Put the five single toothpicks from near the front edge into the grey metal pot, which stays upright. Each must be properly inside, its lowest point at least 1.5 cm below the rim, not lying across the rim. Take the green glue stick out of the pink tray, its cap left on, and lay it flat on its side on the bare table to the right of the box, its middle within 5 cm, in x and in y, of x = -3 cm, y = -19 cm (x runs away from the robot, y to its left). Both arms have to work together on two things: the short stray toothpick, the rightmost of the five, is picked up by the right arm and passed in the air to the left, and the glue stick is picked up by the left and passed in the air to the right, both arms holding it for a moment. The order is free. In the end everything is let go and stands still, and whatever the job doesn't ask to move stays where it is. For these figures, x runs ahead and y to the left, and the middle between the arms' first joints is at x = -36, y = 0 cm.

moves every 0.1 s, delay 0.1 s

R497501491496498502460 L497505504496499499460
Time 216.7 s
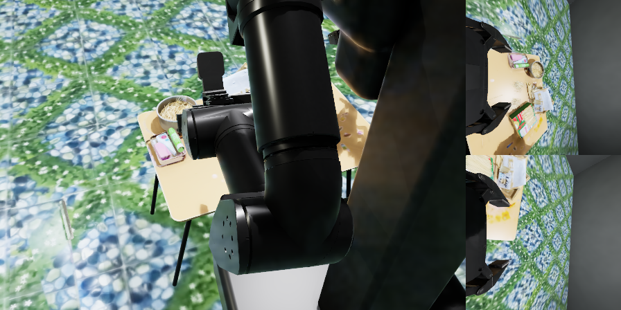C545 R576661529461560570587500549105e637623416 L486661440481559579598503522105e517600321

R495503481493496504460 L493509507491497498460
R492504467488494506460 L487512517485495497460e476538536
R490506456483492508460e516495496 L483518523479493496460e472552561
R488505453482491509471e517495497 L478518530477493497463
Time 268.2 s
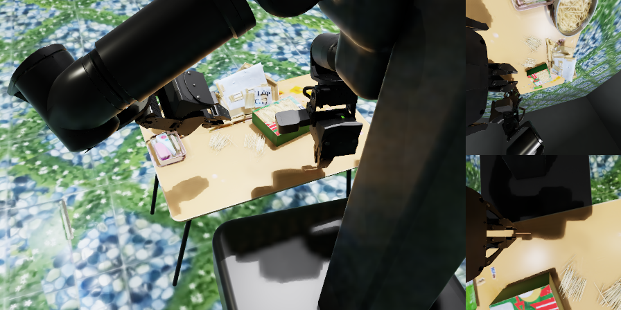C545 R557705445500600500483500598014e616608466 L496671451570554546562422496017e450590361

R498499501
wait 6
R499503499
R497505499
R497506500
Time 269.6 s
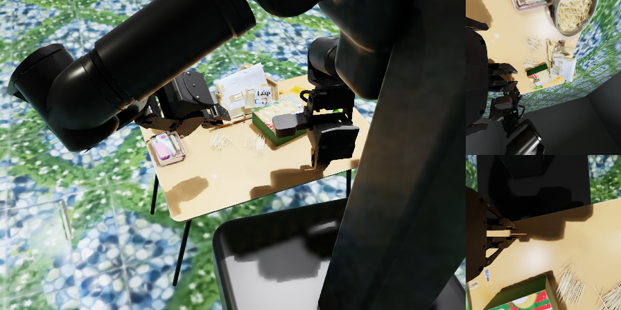C545 R555708445500600499483501598014e614608467 L496671451570554546562422497017e450590360

R501502502
hold
R500501500
R500502500
R500502500
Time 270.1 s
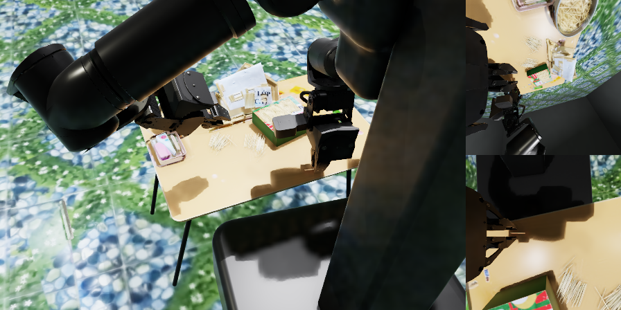C545 R556708445500600500482500598014e613607468 L496671451570554546562422497017e450590360

Re497497504
R500502500e497496504
R500500500
hold
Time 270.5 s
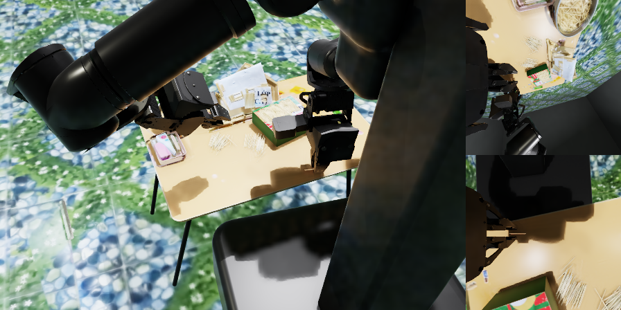C545 R555709445500600500482500598014e612607468 L496671451570554546562422497017e450590360

hold
hold
R500500499499500500492
R500501500500500500492
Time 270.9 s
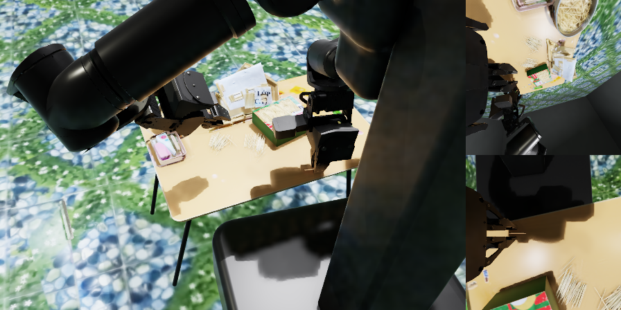C545 R555709444500600499482501598010e612607468 L496671451570554546562422497017e450590360

hold
R500502500
R500502499499500500496
hold
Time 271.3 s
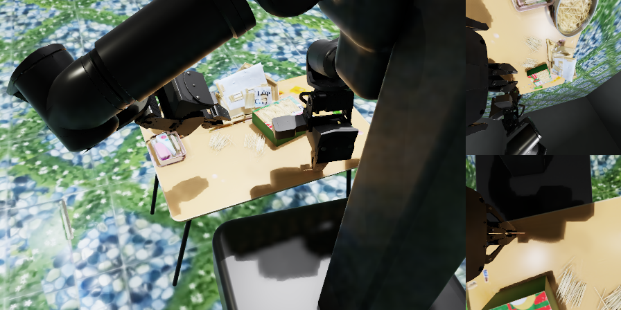C545 R555709445500600500482500598001e612607468 L496671451570554546562422497017e450590360

R501502499
R501502499
R501502499
R501502499
R501502499
R501497499
R502493499
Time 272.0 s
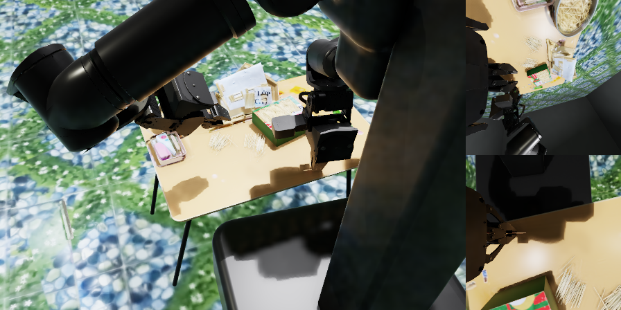C545 R555708445500600500482500598001e612606469 L496671451570554546562422497017e450590360

R501483502
R499476507
R495474514
R495476518
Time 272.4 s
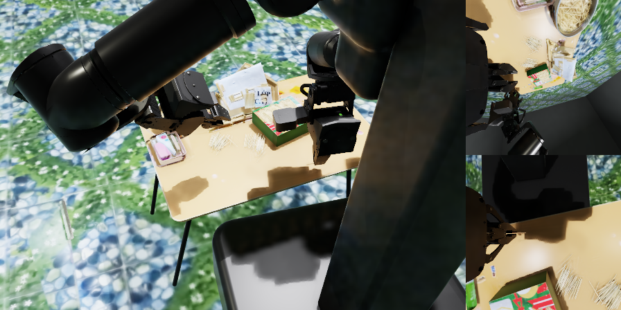C545 R555702445500600499482501598001e613605470 L496671451570554546562422497017e450590360

R496482518e497483516
R496488515e495482516
R499494512
R500498506
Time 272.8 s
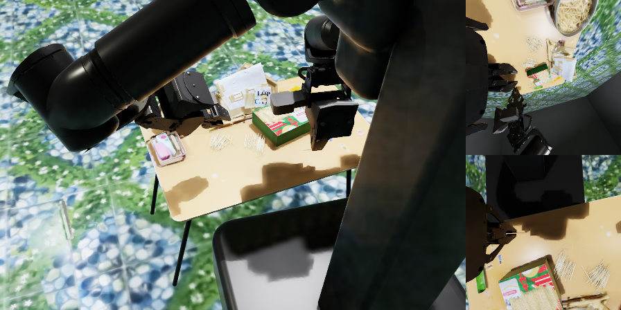C545 R554695451500600500482500598001e613600475 L496671451570554546562422497017e450590360

hold
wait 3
R498498501499504502500
R496497501497507504500
R494495501495512506500
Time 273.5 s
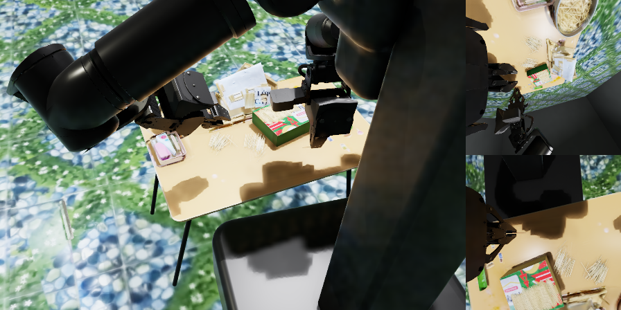C545 R553694452497600498487502599001e615599476 L496671451570554546562422497017e450590360

R493494501493515507500
R493493502493515507500
R493493502493515507500
R493493501493515508500
